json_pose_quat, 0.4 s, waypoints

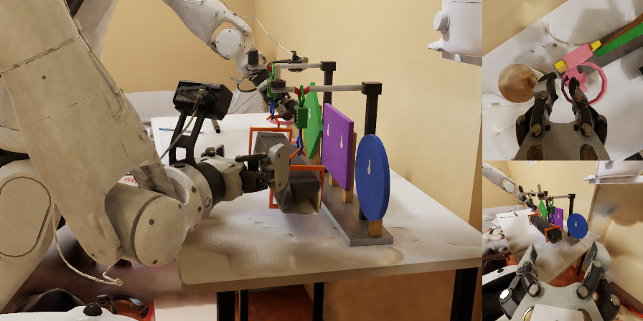R 313 -346 215, 63 77 7, 77 -63 2, 100. L 502 410 101, 58 -28 -77, -43 -90 1, 23. Camera 215 -1115 445, 10 95 -29, 99 -10 0
{"right": {"position": [0.313, -0.346, 0.215], "rotation": [0.309, -0.612, -0.297, -0.665], "gripper": 0.100}, "left": {"position": [0.502, 0.410, 0.101], "rotation": [0.079, 0.916, -0.208, 0.333], "gripper": 0.023}}

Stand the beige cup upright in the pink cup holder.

{"left": {"position": [0.492, 0.423, 0.140], "rotation": [0.078, 0.920, -0.206, 0.325], "gripper": 0.024}}
